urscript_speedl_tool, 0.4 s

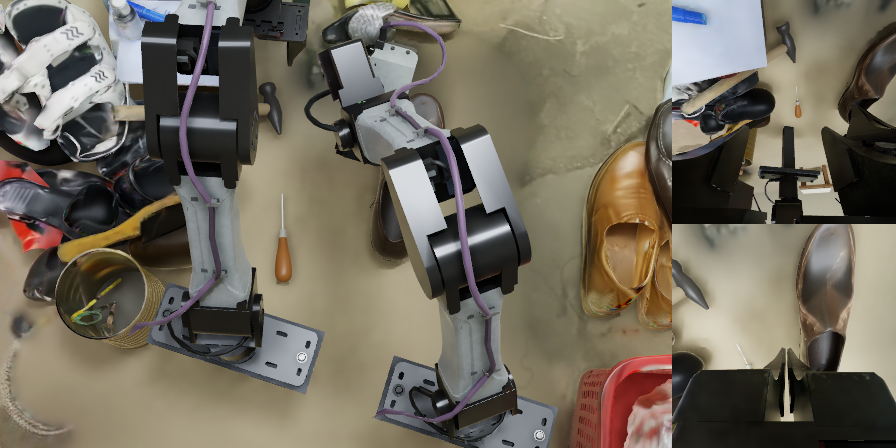R 43 1102 398, 9 92 39, 96 2 -28, 2. L -106 994 491, 0 100 3, 100 0 -9, 87. Camera 1239, 0 97 25, 100 0 0

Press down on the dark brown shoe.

speedl(in_tool([0.025, 0.007, 0.142, -0.02, -0.18, -0.05]), a=5) # right
rq_move(254) # right
speedl(in_tool([0.000, 0.000, 0.001, 0.00, -0.02, -0.01]), a=5) # left
rq_move(0) # left
